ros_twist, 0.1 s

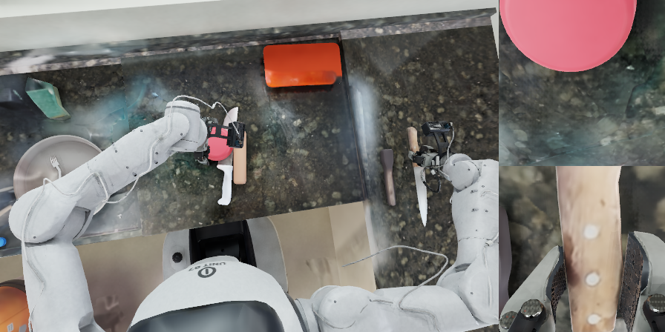R 300 -708 48, 34 -2 -94, -7 -100 0, 32. L 422 -24 93, -2 -19 -98, -98 22 -2, 115. Camera 292 -49 972, 5 -10 -99, -14 -99 9

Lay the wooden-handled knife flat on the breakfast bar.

right_twist: {linear: {x: -0.008, y: 0.003, z: -0.076}, angular: {x: 0.00, y: 0.04, z: 0.01}}
right_gripper: {position: 0.000}
left_twist: {linear: {x: -0.021, y: -0.069, z: -0.101}, angular: {x: -0.10, y: 0.09, z: -0.09}}
left_gripper: {position: 0.120}
